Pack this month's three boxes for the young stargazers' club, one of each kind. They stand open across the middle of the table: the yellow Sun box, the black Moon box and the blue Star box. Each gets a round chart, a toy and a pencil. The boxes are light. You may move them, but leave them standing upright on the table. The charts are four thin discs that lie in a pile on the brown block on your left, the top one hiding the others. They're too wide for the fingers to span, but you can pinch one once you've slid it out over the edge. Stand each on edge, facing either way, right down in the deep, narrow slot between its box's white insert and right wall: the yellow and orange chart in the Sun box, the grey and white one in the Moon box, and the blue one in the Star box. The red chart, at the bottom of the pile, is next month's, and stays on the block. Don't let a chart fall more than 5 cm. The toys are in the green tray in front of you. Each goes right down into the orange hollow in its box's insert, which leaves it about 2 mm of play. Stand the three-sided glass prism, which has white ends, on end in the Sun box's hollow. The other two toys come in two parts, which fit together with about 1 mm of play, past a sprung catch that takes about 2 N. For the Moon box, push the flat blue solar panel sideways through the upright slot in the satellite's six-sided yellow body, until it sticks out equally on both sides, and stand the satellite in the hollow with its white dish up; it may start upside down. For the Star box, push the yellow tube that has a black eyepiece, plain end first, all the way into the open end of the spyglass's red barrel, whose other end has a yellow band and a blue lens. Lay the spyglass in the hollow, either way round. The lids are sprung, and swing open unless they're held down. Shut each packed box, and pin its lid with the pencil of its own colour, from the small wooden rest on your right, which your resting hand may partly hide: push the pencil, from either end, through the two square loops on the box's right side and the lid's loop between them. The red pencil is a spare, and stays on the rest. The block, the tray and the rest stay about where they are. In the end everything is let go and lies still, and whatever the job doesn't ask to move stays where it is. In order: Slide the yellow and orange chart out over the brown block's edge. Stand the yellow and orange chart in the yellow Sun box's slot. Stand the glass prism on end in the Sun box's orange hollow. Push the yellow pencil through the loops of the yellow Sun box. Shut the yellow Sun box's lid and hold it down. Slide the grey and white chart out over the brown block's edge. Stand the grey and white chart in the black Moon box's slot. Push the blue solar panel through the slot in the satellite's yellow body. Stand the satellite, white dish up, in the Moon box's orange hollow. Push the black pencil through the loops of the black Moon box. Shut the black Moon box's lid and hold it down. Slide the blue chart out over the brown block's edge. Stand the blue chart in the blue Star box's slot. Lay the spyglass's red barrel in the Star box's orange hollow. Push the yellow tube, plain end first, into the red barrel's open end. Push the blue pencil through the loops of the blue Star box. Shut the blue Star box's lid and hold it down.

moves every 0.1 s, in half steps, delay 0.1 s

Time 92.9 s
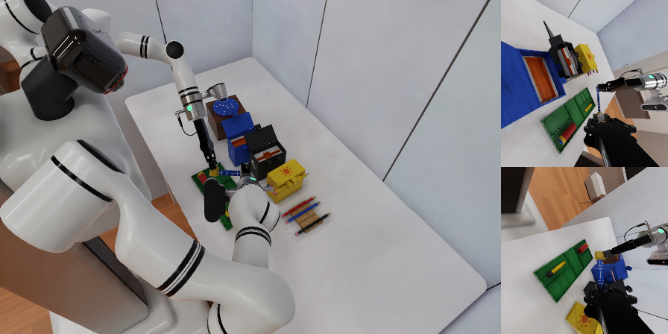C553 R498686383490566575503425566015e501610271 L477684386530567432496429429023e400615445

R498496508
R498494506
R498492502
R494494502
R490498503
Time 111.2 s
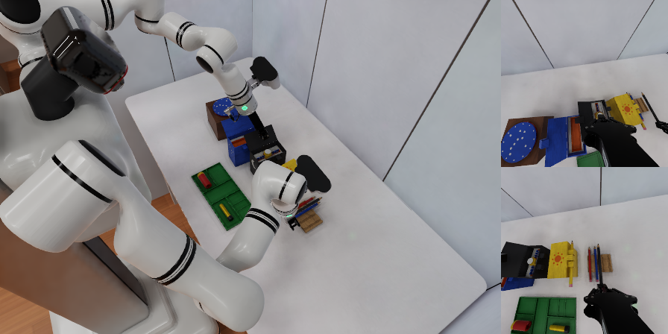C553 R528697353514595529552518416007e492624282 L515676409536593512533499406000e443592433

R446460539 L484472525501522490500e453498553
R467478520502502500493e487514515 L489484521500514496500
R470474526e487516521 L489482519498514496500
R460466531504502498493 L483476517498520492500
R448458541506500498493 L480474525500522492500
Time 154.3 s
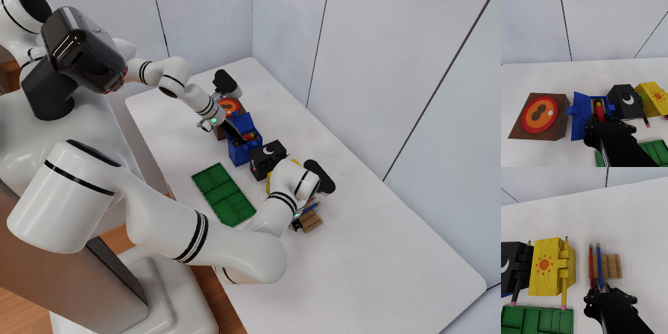C553 R531712357505597524553517417016e500619293 L497691420544587523545500411022e415626429

R500500502500500500488 L500498504
R500500500500498500493
R500502500500498500493
R500502500500500500493
hold
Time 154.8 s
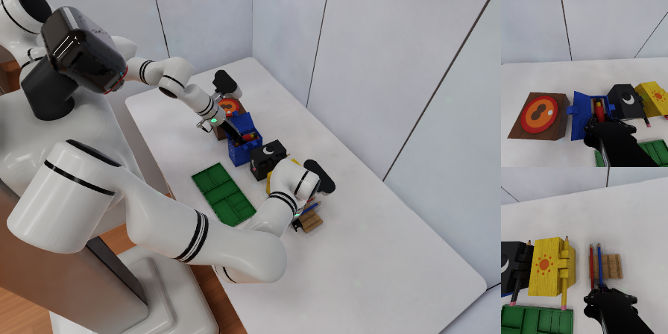C553 R531712357505597524553517417007e500619293 L497691420544587523545500411022e415625430

hold
hold
hold
L500500500500498498514
L500500500500498498505
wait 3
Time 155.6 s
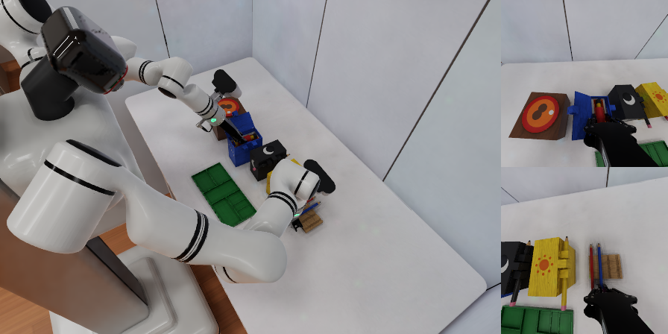C553 R531712357505597524553517417007e500619293 L497691421545586523546500411027e415625430

hold
hold
R496472496 L500460498
R492444493 L500420498
R478438497500506496493 L498434506500512502473
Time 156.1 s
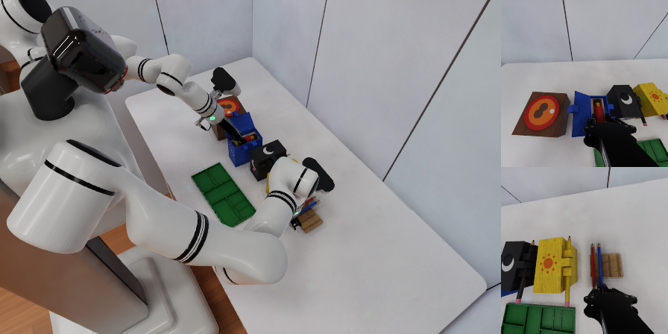C553 R530708357505597524553518417007e501619292 L496686420544587523546500411027e415625431

R462446502498510494493 L485474511500522506473
R448452509498510494493 L477490515500522506485
R470468504498506496493 L485492513500514504500
R468470506498506496493 L487492511500514504500
R461460510498512496493 L483490509498520504500
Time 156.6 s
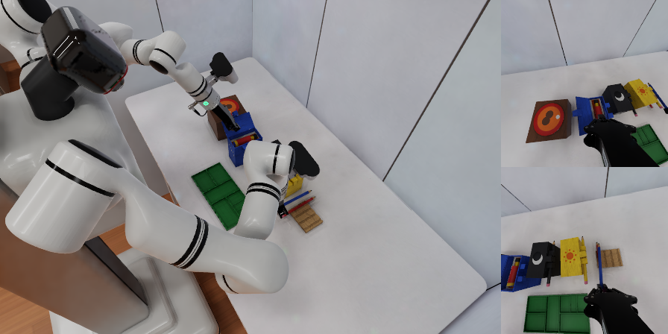C553 R521697359510597522547515413007e501618289 L493679421544588515531501405000e414620437

R447450521500510496493 L479488513498522506500
R467466512498506496493 L485492513500512504500
R465470514500504496493e490514529 L487490513498514502500
R457464517500508496493e486516537 L481488513496522502500
R442458528502508498493 L475488524498522502500
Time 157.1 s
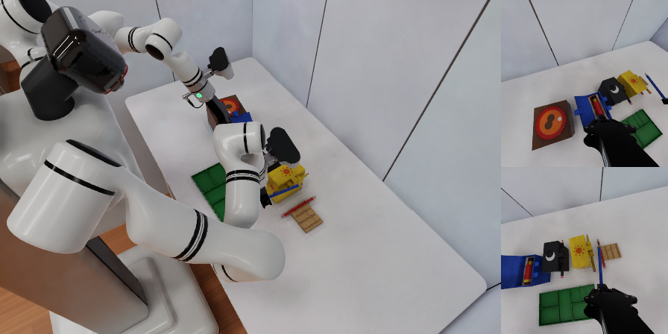C553 R510687362515597520539513409007e499620295 L489677422543590506513500401000e409615443

R463470518 L483492517500512500500
R459482523502500500493 L481492523496512496500
R450488529504502500493 L478488527494520494500
R434486540508500502493 L469488542494518494500
R460490527 L478492529496510496500
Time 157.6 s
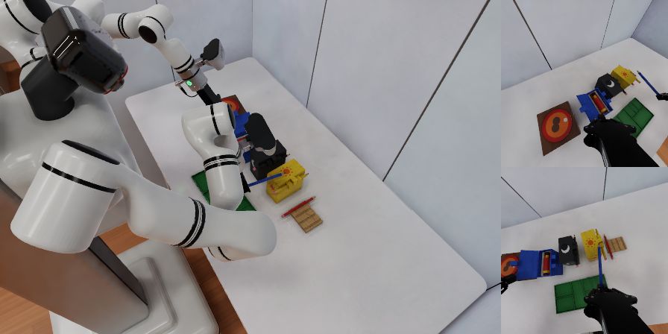C553 R497682369516596522535515408007e496623304 L484674426545589495495497400000e397610449

R462502528506498504493 L480496533494508492500
R454512535508496505493 L480492537491514487500
R441518544513494509493 L471494552491512487500
R462512526508498505493e500500502 L480496533494506492500
R464514526508498505493e504496502 L488502531493514490500
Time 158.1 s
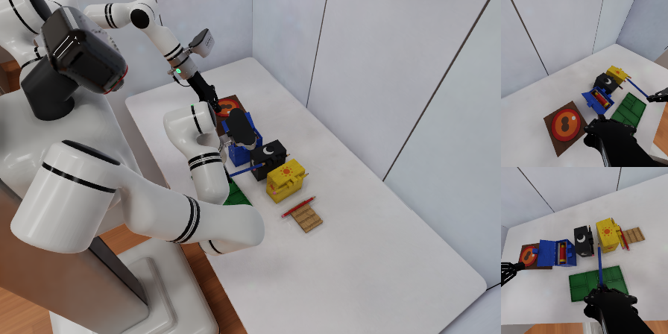C553 R485684377510595530537524410007e492626308 L478673434551584484482492402000e383606450

R460518537510494505493 L496504532493528484500
R456520539510494507493 L502514532493528486500
R458518533508496507493 L515516513497532488500
R468514526506496506493 L528520494499536490500
R473512522506496504493e508492504 L535522490504536492500
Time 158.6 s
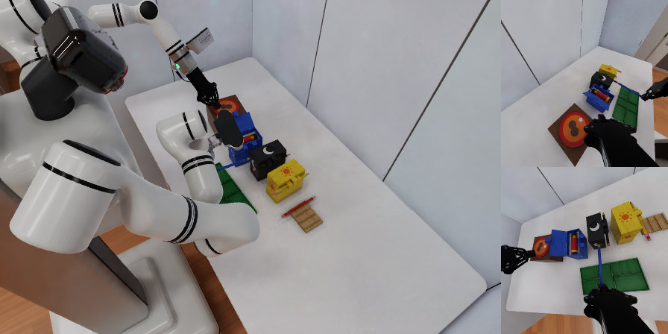C553 R475688386504593537540533414007e490627308 L479677441553578468455494411000e384607450

R471514524508496504493e512490503 L535522486504532494500
R474514526508496504493 L529518486502526494500
R477512523506498504493 L521514489502522496500
R481508517 L515510491500516498500
R495506514502498502493e516486507 L515510489500508498500
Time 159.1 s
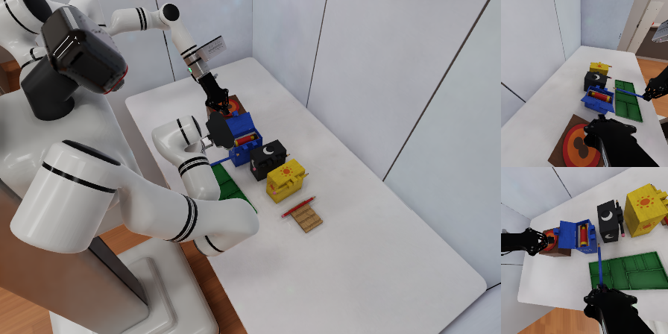C553 R467691391499590543541539418007e490627309 L485682439548577458435499424000e398609450

R505504514e526480506 L513512487
R517502513502500500493 L509514489
R513502509 L508512494
R510502507 L508510496
R508502507502498500493e518484505 L508508496
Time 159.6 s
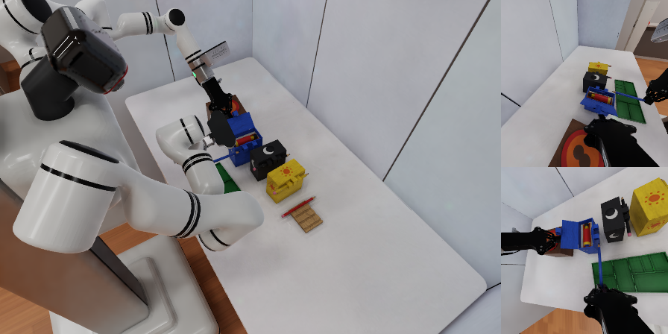C553 R467692394497590544541541419007e492625311 L487685437548576457433500426000e402611448

R507502510e522480505 L506508496
R510502507 L506508496
R510500505 L506506496
R506500502 L504502498
R506500502
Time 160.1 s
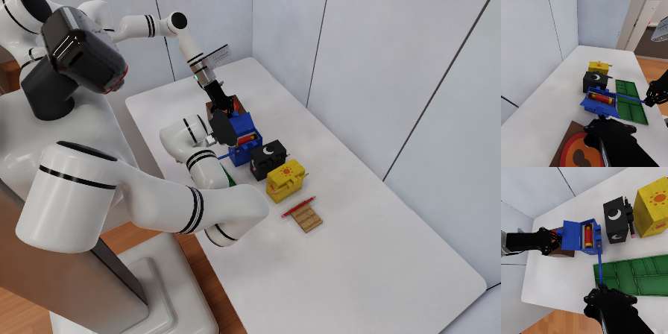C553 R468693396497589545542542419007e495622312 L488687436548576457433500426000e404611448

R506500502
R504498500
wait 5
R508500504 L502498500
R516500507 L502496498
R523502511 L502494496500502500500
